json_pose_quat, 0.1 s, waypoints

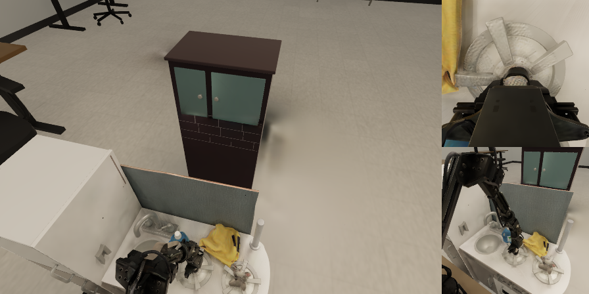R 308 17 38, -1 0 -100, -100 -4 1, 23. Camera 126 -159 902, 63 25 -73, 36 -93 0
{"arm": {"position": [0.308, 0.017, 0.038], "rotation": [0.006, 0.721, -0.693, -0.003], "gripper": 0.023}}

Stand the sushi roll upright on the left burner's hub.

{"arm": {"position": [0.308, 0.016, 0.038], "rotation": [0.005, 0.720, -0.693, 0.000], "gripper": 0.051}}
